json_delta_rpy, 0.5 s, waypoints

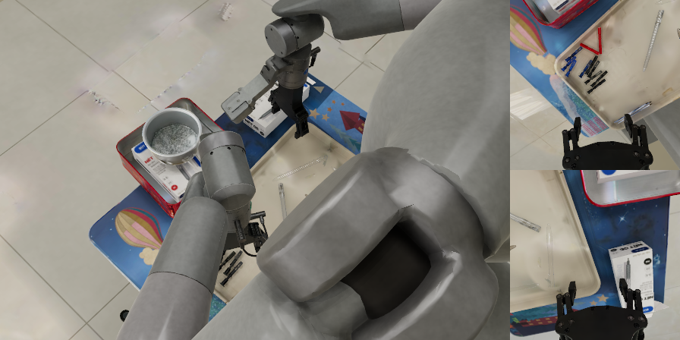R 370 -163 65, 0 0 -100, 98 -18 0, 70. L 229 135 138, 0 0 -100, -53 -85 0, 70. Camera -33 368 1003, 34 -37 -86, -73 -68 0

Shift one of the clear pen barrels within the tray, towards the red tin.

{"right": {"position": {"x": -75.0, "y": 41.3, "z": -29.9}, "rotation": {"roll": -0.1, "pitch": 0.2, "yaw": -9.1}, "grip": 1.00}, "left": {"position": {"x": -0.2, "y": -0.1, "z": -0.1}, "rotation": {"roll": 0.0, "pitch": -0.1, "yaw": 0.0}}}
